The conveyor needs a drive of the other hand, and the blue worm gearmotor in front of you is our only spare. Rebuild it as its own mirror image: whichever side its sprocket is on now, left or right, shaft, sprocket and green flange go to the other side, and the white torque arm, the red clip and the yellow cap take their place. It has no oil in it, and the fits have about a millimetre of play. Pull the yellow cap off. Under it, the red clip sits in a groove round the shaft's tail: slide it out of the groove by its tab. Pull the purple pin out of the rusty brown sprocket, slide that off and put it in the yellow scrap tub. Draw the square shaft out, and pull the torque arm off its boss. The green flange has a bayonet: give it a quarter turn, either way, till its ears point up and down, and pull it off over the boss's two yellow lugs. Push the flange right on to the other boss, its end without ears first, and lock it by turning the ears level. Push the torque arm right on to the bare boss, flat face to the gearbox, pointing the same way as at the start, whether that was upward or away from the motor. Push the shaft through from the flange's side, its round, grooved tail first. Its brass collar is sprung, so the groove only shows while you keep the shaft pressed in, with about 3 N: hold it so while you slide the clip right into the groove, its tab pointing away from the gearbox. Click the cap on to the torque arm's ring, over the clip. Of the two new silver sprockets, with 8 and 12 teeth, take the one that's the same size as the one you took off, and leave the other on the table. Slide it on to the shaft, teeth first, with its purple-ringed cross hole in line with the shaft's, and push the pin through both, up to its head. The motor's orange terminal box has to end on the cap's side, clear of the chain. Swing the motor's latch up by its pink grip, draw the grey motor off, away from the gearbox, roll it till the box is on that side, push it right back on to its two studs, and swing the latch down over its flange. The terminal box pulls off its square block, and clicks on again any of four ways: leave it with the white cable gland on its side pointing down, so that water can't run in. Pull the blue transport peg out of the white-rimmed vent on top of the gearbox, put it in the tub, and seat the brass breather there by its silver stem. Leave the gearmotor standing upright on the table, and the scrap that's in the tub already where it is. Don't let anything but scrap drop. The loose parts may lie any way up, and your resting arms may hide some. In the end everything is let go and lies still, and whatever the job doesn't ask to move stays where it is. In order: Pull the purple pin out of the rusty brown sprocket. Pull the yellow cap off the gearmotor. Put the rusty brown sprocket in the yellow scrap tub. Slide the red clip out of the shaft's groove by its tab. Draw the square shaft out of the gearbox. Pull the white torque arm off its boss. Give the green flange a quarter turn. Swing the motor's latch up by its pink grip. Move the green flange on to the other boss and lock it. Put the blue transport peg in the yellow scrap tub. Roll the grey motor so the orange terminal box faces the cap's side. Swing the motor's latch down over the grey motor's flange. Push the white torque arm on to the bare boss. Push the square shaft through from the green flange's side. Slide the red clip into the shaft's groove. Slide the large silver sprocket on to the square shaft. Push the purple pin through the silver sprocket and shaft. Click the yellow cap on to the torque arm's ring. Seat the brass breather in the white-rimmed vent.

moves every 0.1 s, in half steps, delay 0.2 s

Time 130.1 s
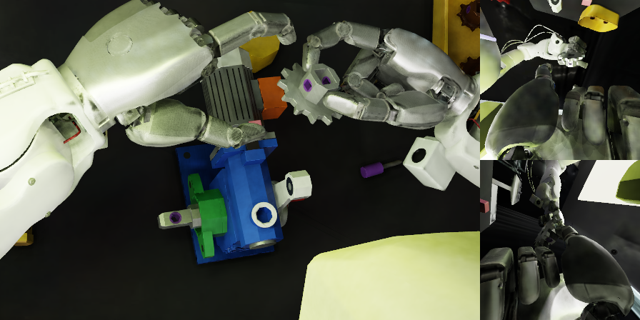C568 R555654317409500457541477412027e660645253 L539645312586551508522449583073e436639234

R464524465522472465490 L507494490508528557500
R470518472518480475490 L507494490506528557500
R477512480511486483490 L509494491508526555500
R489506491505492490490 L511504491507524549500
R496500498 L513510489505522542500
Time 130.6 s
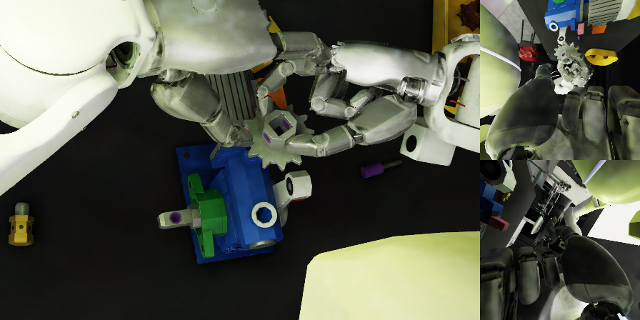C568 R548661308427535441556479419027e656642260 L540645309552586495562466571073e439633246

L513522491502512522500e514474529
L512532495e500488504
L504522498
L500504500
hold
